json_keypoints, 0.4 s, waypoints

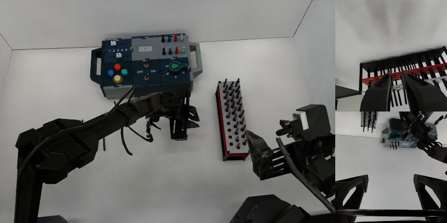R 168 -247 385, 79 22 -57, -23 97 6, 71. L 325 -146 92, 0 -55 -83, 97 -21 14, 13. Camera -31 -39 931, 43 -2 -90, -9 -100 -2
{"right": {"points": [72.8, -273.9, 454.0, 178.2, -291.4, 382.7, 157.2, -202.8, 388.2]}, "left": {"points": [325.0, -79.4, 192.4, 340.9, -149.3, 94.8, 308.8, -142.2, 90.1]}}

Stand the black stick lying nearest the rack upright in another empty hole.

{"right": {"points": [72.7, -274.0, 454.0, 178.1, -291.4, 382.8, 157.0, -202.8, 388.3]}, "left": {"points": [287.4, 15.8, 170.8, 324.9, -43.2, 71.8, 297.9, -27.2, 57.9]}}
